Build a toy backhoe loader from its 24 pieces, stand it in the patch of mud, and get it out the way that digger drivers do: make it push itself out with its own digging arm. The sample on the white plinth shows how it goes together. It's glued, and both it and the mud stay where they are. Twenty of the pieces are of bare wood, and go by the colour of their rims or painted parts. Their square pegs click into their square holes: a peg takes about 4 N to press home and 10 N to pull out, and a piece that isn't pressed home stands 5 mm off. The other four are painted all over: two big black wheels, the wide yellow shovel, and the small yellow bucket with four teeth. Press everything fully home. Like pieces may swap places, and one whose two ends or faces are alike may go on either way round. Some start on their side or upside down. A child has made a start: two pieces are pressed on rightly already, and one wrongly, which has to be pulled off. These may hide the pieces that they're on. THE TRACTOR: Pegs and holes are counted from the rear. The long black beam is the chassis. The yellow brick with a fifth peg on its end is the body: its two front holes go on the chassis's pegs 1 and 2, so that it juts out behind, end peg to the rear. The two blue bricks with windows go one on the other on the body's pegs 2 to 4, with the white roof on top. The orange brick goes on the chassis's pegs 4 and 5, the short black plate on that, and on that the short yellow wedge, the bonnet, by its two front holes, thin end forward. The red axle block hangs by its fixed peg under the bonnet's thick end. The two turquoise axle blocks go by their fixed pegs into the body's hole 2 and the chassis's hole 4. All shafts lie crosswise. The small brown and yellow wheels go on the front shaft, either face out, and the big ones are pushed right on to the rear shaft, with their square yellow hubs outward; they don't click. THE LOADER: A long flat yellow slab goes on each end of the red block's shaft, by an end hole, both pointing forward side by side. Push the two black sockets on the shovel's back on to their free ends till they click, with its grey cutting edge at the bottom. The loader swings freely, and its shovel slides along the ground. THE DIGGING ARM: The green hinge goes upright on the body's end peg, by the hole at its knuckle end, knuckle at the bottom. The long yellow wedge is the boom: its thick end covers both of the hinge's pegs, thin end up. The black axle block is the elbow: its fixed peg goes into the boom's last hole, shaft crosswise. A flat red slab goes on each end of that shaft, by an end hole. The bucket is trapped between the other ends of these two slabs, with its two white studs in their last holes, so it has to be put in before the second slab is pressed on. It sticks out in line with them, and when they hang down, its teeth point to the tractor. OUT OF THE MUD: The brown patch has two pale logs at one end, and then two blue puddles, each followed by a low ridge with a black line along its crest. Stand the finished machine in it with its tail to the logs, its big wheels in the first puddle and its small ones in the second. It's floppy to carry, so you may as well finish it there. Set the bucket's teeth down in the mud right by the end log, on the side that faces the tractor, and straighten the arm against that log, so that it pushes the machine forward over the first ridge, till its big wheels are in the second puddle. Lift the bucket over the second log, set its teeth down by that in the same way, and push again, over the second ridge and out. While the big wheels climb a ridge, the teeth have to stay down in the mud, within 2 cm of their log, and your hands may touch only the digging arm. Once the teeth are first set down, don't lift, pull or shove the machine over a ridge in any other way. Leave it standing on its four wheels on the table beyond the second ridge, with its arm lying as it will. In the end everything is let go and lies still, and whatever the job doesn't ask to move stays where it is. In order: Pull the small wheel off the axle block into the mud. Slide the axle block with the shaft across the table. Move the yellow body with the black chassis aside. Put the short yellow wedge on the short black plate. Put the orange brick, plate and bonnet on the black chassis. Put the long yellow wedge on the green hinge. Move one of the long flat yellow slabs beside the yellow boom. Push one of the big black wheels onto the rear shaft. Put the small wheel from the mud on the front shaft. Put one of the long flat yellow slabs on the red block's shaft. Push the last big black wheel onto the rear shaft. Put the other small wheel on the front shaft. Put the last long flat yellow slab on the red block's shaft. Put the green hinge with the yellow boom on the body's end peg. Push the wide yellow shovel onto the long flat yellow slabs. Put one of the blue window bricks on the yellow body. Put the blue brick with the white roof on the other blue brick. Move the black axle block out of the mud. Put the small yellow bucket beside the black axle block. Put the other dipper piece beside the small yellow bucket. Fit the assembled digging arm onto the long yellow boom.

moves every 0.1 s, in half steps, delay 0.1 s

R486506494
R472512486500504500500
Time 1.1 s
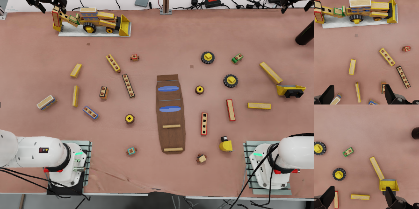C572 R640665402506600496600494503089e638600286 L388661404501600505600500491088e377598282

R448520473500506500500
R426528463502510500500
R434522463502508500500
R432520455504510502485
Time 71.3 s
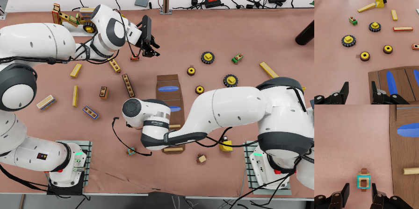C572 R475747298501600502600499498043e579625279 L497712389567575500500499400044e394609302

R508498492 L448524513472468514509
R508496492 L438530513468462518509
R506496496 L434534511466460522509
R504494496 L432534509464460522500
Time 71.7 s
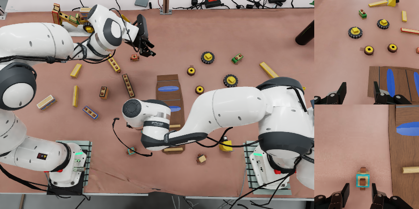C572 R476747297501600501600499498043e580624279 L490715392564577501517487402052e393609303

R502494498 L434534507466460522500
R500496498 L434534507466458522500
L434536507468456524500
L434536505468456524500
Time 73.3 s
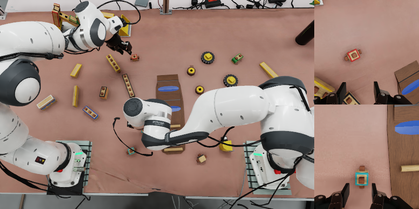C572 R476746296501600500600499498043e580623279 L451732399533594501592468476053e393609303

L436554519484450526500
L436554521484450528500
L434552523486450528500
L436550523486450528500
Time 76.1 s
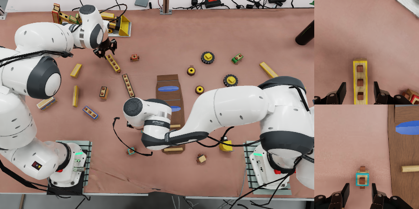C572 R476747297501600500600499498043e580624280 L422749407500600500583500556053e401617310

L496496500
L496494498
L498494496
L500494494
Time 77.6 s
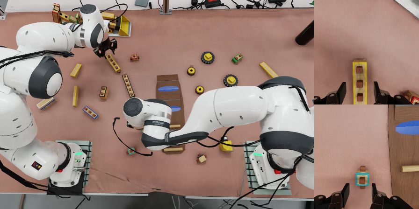C572 R476747297501600500600499498043e580624280 L422749407499600500583501556053e401617310

hold
hold
hold
hold
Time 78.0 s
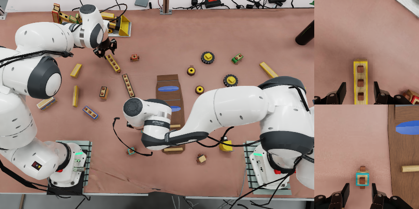C572 R476747297501600500600499498043e580624280 L422749407500600499583501556053e401617310

hold
L500508502
L500516502
L500532502
L498548504
L500558508
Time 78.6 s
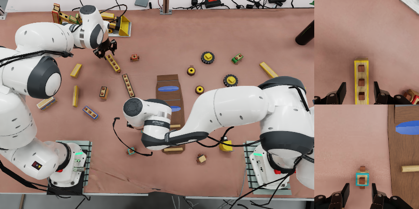C572 R476747297501600500600499498043e580624280 L422750406500600499583501556053e401617311

L500562512
L500560516
L502554516
L504546518
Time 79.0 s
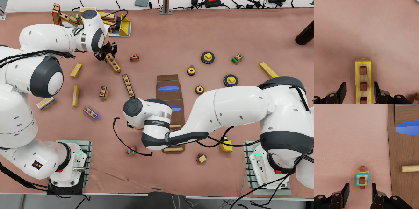C572 R476747297501600500600499498043e580624280 L421755405499600498583502556053e401619312

L504542518
L506536520
L506534520
L506534520
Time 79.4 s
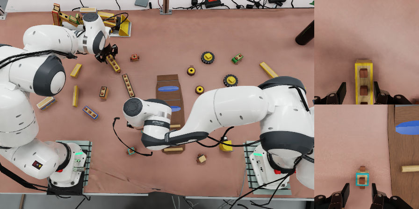C572 R476747297501600500600499498043e580624280 L421759404499600498583502556053e402620314

L506534520
L506532520
L506528520
L506526520
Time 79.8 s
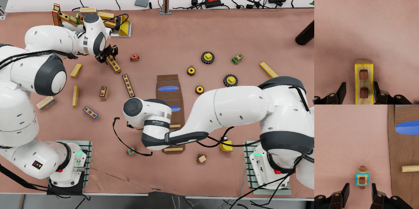C572 R476747297501600500600499498043e580624280 L421760404498600499583502556053e402621314

L508524520
L508520520
L506516516
L504508512
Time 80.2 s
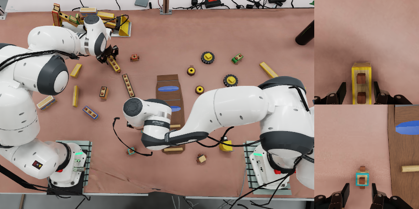C572 R476747297501600500600499498043e580624280 L421762406499600499583501556053e403623315

L502502506
L500496502
L498494498
L498494496
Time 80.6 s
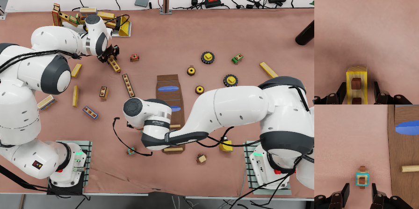C572 R476747297501600500600499498043e580624280 L422764408500600500583500556053e404624317

L496494494
L498494494
L498494494
L498494494
L498494494
L498496494
L500496494
L500496494
L500496492
L500496492
L500496492
L500498494
L500498496
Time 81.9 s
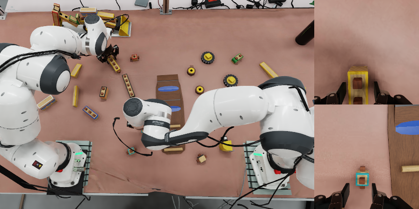C572 R476747297501600500600499498043e580624280 L422764407500600500583500556053e403624317

hold
hold
hold
hold
L500502502500500500460
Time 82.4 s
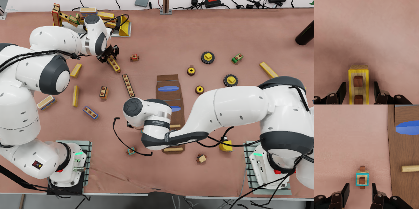C572 R476747297501600500600499498043e580624280 L422763407500600500583500556053e403624316

L500500502500500500460
L500500502500500500460
L500500502500500500463
L500502502500500500468
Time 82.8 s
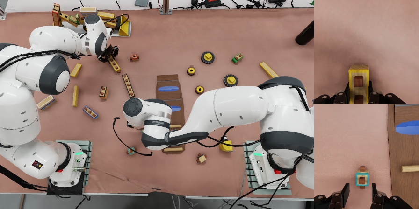C572 R476747297501600500600499498043e580624280 L422763407500600500583500556032e403624316

L500502502500500500468
L500502502500500500468
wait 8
L502484500
L502468500
L518448482
L532432464500502498490
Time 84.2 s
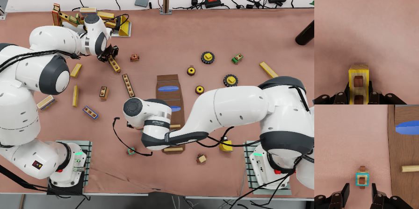C572 R476747297501600500600499498043e580624280 L422762407500600500583500556032e403623316

L532438462
L539444444500504500490
L541454430
L545458420498502502490
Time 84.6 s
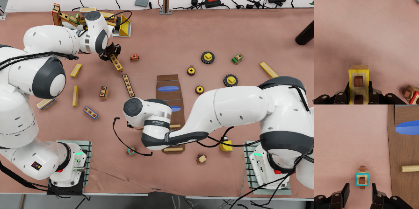C572 R476747297501600500600499498043e580624280 L428755404502600499585499553032e403619312

L535466432
R508494500 L535464430500502504490
R514486500 L533464428500502504490
R522480498 L537462420500504504490
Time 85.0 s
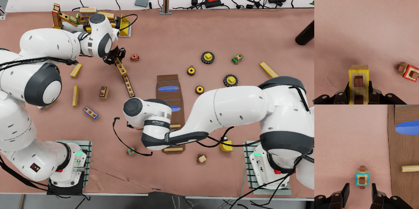C572 R476746297501600500600499498043e580624279 L437751394503600498586499551032e404614305

R524478498 L529466430
R538468498 L531466426502504504490
R550460498502498500500 L529466422502504504490
R560452499 L533464414504504504490
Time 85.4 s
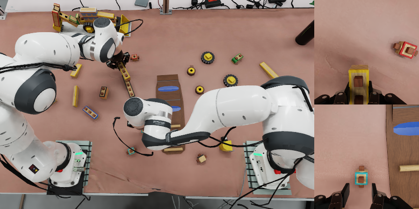C572 R477745297501600500600499498043e581622279 L442748385503600497588499548032e403611300

R556458497 L525468428504504504490
R566450497 L525472424504504504490
R574444497 L525478422506504504490
R582438497 L527482414506506504490
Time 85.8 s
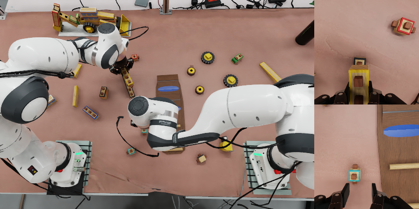C572 R482739297501600502600499498043e586617277 L448745375502600496589500545032e402607294

R574446497 L521484430508504502490
R576444495 L521490428508506502490
R574446493 L517494428510506502490
R572448491 L515498428510506502490
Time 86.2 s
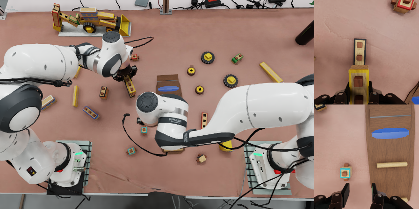C572 R490731297501600502600499498043e595610275 L453744363501600495591501541032e401604289

R560458493 L513498444510504502490
R554464493 L508498454508502500490
R548470494 L506498464508502500490
R544474494 L506498468508502500490
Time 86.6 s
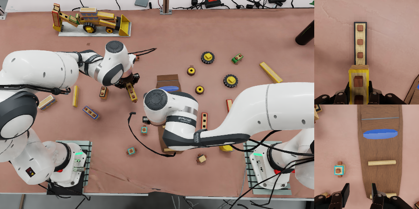C572 R498724297501600502600499498043e603605272 L456746353500600496593501537032e400603285

R540476496496498502500 L506498470510500500490
R532482496 L506494478510500500490
R530484496 L504496484508500500490
R528484496 L502496488508500500490
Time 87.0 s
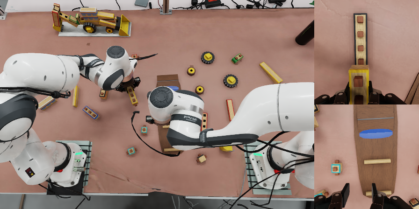C572 R501721296501600501600499498043e607603271 L457747348500600496593501536032e400602284

R528484496 L502500490508500500490
R526486496 L504500492508498500490
R526486496 L504502494508498500490
R526486496 L504504498508498500490
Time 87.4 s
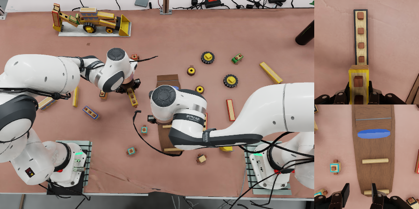C572 R503719296501600500600499498043e608602270 L457748347500600496594501535032e400602284

R522488496 L504502500508498500490
R520492496 L504502502508498500490
R516494498 L504500502508498500490
R516496498 L504500502508498500490
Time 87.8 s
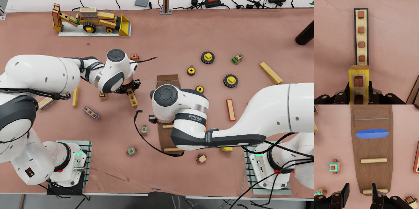C572 R504718296501600500600499498043e610601269 L457749346500600496594501535032e400602284

R514496498 L504498502508498500490
R514496498 L504498502508498500490
R512496498 L504498500
R508496498
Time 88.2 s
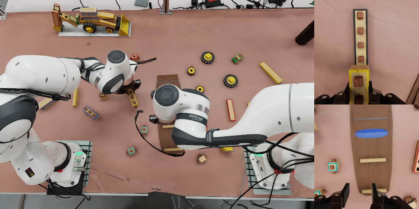C572 R505718296501600500600499498043e610601269 L457749347500600498593500535032e400602284

R504498500 L498496502
L496496502
R496502500 L496496502
R494502500 L496496502
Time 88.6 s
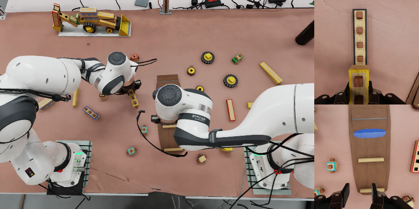C572 R507717296501600500600499499043e612600269 L458749346500600500593500536032e400602284

R494502502 L498496500
R494502502 L498496500
R496502500
R496504500
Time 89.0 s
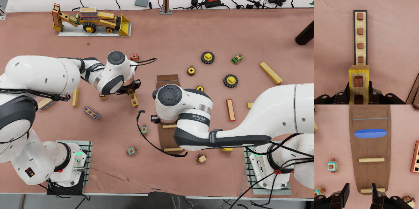C572 R506717296500600500600500499043e612600269 L457749347500600500593500536032e400602284

R498504500
R498504500
hold
hold
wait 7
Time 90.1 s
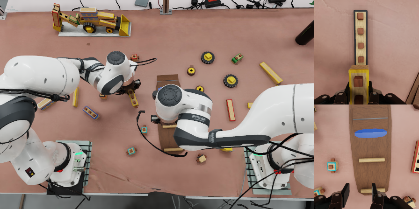C572 R506718296500600500600500499043e612600269 L457749347500600500593500536032e400602284

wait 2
L498504504
L496510508
L494518514
L494524520500502502490
L494530522
L498532522
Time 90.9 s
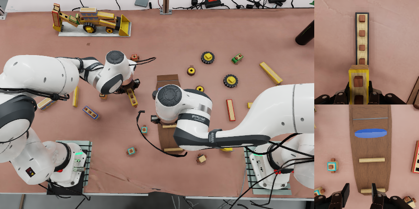C572 R506718296500600500600500499043e612600269 L456749348500600500593500537032e399602284

L500536522
L504536524
L508534524
L510534522
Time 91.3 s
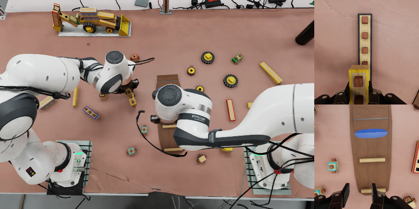C572 R506717296500600500600500499043e612600269 L454751348499600500593501537032e400603285

L512532520
L512530518
L512528518
L514524518
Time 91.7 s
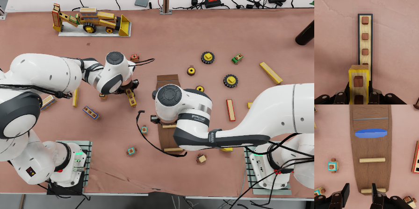C572 R506717296500600500600500499043e612600269 L454753349499600500593501537032e401603286

L514522518
L514520518
L514520516
L512520516
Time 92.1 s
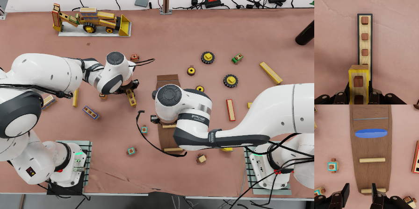C572 R506718296500600500600500499043e612601269 L454754349499600500593501537032e402604287

L512518514
L508514510
L506508504
hold
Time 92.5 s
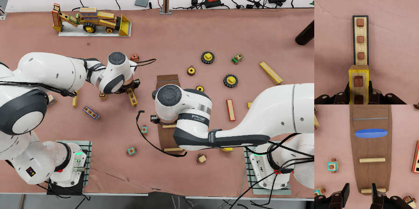C572 R506718296500600500600500499043e612601269 L455756351499600501594501535032e404605289

L502496496
L500496496
L498496496
L498496496
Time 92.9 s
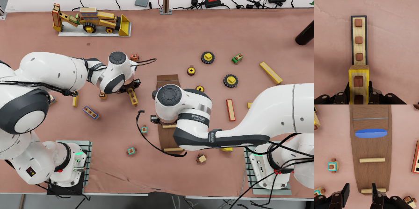C572 R506718296500600500600500499043e612601269 L456756352499600500593500536032e405606289

L498496496
L498496496
L498496496
L498496496
L498496496
L498496496
L498496496
L498496496
L498496496
L498496496
L498496496
L498496496
L500496498
hold
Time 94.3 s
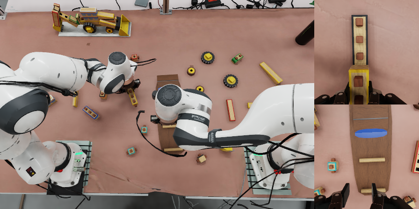C572 R506717296500600500600500499043e612601269 L455756351499600500593501536032e404606289

hold
hold
hold
hold
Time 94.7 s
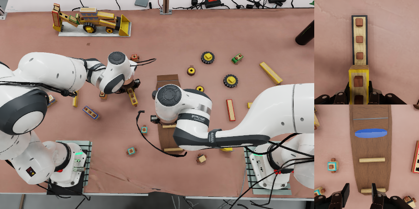C572 R506717296500600500600500499043e612601269 L455756351500600500593500536032e404605289

hold
L500502498
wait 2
L500504500
hold
L500504500
L500506500
L500506500
L500508502
L502508502
L502508502
L502510504
L502510504
L502512504
L502512504
L502514504
L504512506
L504512506
L504512506
L504512506
L504512506
L502512506
L502512504
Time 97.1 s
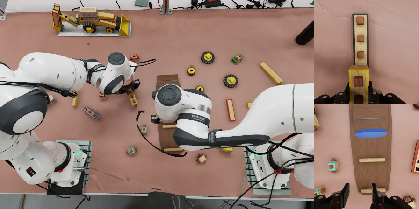C572 R506718296500600500600500499043e612601269 L455756350500600500593500536032e404605289

L500512504
L500512502
L500512502
L500506502
L500500502
L502482498
L504466492
L506456484
L510448476
L508446474
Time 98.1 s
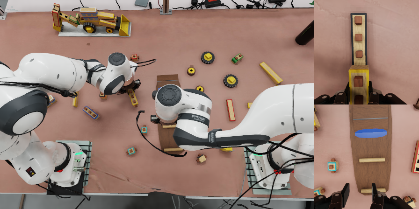C572 R506718296500600500600500499043e612601269 L456756350500600501594500535032e404605288

L504448474
L496458478
L490466482
L486472486498494502490
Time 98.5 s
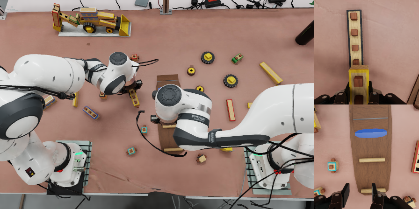C572 R506718296500600500600500499043e612601269 L459753348501600500594499534032e403604286

L486474488498494502490
L488474488498494502490
L490474490
L492480494
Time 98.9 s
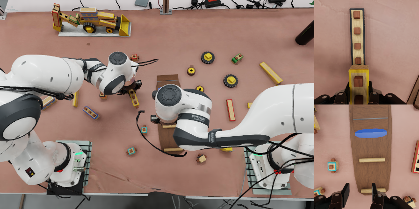C572 R506717296500600500600500499043e612601269 L458751347500600499593500536032e402603285

L492488498
L494498500
L496504504
L498506506
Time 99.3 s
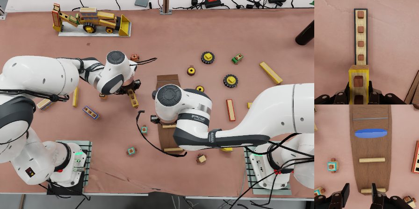C572 R506717296500600500600500499043e612601269 L457748346501600499593500537032e399602283

L500506508
L502506506
L502506506
L504506504
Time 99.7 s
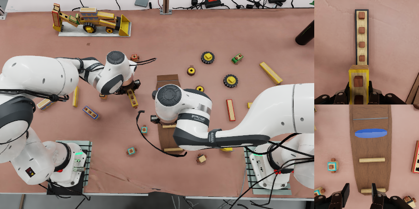C572 R506717296500600500600500499043e612601269 L457748346500600499593500536032e399602283

L504506504
L504506504
L504506504
L504506504
L504506504
L504504504
L506502504
L504500504
L504500502
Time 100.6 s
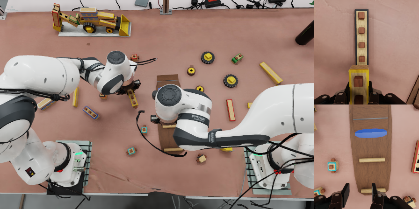C572 R506717296500600500600500499043e612601269 L457749346500600499593500536032e400602284

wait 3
L498504504
L496508508
L492516516
L492522520502500502490
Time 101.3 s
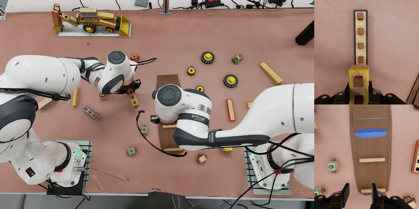C572 R506717296500600500600500499043e612601269 L457749347500600499593500537032e400602284

L492524522
L494522520
L494520516
L494518514
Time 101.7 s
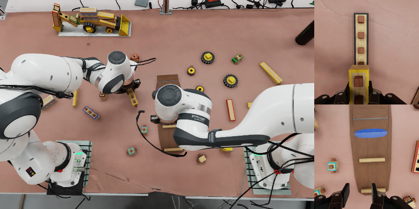C572 R506717296500600500600500499043e612601269 L456752349499600500593501537032e402604286

L494514512
L496512510
L496512508
L496510506
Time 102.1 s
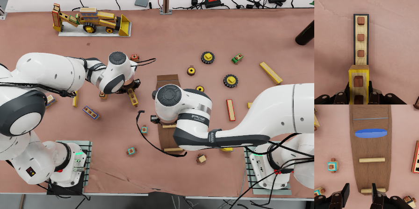C572 R506717296500600500600500499043e612601269 L456755350499600500593501538032e403605288

L496508506
L498504504
L498502504
L498500504
